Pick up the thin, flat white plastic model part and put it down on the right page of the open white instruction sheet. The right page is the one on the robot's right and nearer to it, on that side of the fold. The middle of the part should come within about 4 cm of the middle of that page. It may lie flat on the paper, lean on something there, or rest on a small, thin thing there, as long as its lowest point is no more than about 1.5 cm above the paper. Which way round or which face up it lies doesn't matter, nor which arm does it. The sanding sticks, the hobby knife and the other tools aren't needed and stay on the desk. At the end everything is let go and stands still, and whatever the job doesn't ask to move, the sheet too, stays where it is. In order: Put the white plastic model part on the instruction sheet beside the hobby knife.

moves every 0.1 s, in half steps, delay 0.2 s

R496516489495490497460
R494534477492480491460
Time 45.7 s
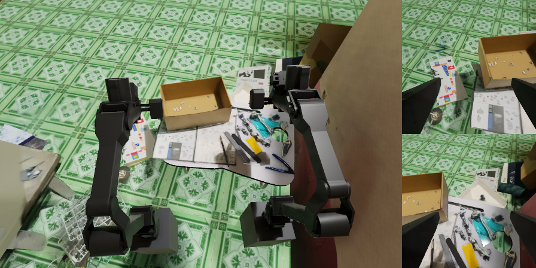C558 R560638374495561579600506502087 L449650371490566574600507507086

R489560461487464486460
R486574450483454483470
R486582446480448481491
R484584448480448481500
R484586450482448481500
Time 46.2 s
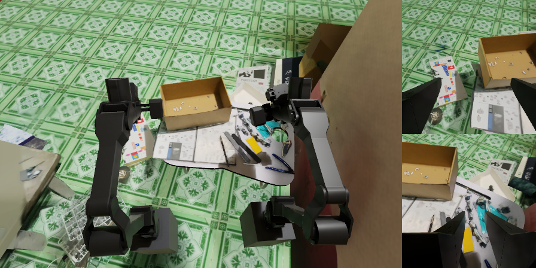C558 R558652365479572567595498532015 L449650371490566574600507507086

R486586450482448481500
R489586451482448481500
R489588453480450479500
R490590457480450479500
R488592459480450481500
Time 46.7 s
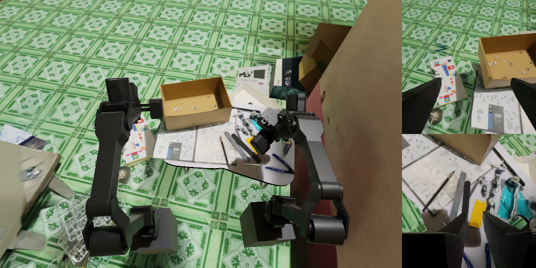C558 R555673353466585540570494571019 L449650371490566574600507507086

R493594465480450481500
R494594467482448481500
R496586476483454483500
R497580482484458483500
R500560492490470488500
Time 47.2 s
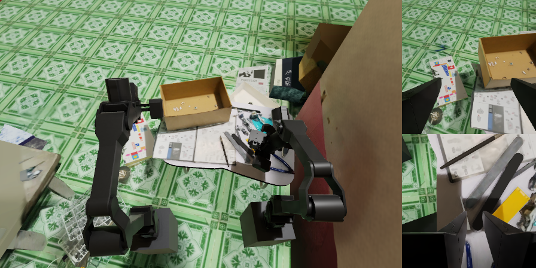C558 R553695344468594510532501595019 L449650371490566574600507507086

R501544496492478491500
R500520500495488497500
R500506500
hold
hold
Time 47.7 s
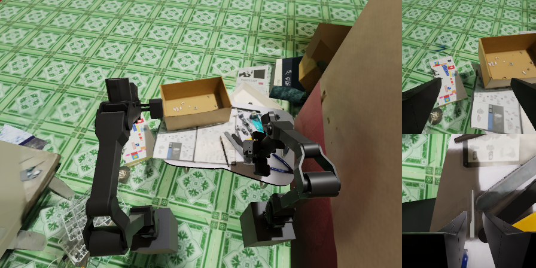C558 R553704343474596498516506599019 L449650371490566574600507507086

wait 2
R502502500
R504506497
R506508497
R506508497
R506506497
R504506497
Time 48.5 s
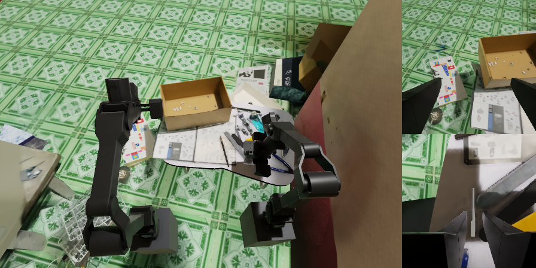C558 R553706343473596498516506599019 L449650371490566574600507507086

R504508497
R502510498
R502508498
R502508500
R500508500
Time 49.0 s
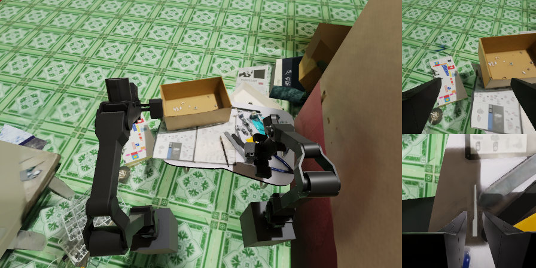C558 R554707342473596498516506599019 L449650371490566574600507507086

R500508500
R500510500
R500510500
R500508500
R500508500
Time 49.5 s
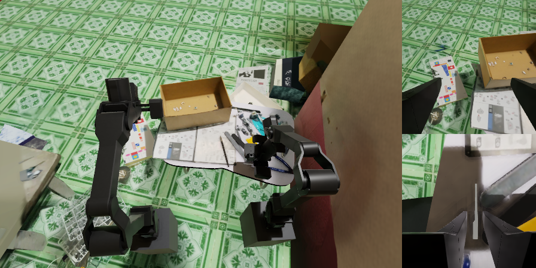C558 R554710342473596498516506599019 L449650371490566574600507507086

R500510498
R500500500
R500500500
hold
hold
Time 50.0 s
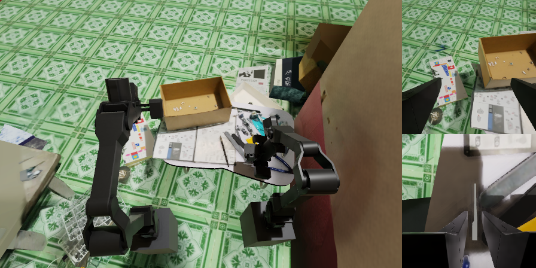C558 R554710342473596499516506599018 L449650371490566574600507507086

hold
hold
R500502500500500500482
R500502500500500500482
R502502498498500498494
